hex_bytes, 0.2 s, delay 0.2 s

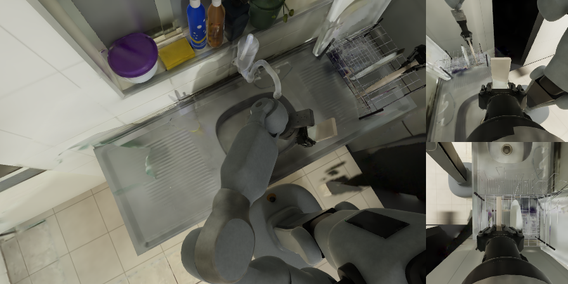R 777 881 473, -7 100 -3, -46 0 89, 17. L 360 800 189, 72 70 4, 5 0 -100, 58. Camera 1076, 1 98 20, 100 -1 0

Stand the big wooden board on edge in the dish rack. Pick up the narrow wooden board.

7FD80084A800800800FFF800800800800800800D4F
